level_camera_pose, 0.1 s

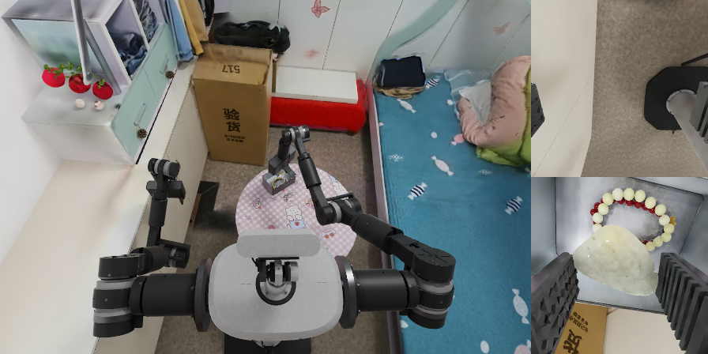R 81 1192 761, -3 100 6, -71 2 -71, 41. L -414 1202 601, -1 100 -3, 100 1 1, 80. Camera 1293, 1 85 52, 100 -1 0
R520798440497600506429502429041 L397801400499600497600501501080

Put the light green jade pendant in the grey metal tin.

R520799440497600506430502429000 L396800401499600497600501501080
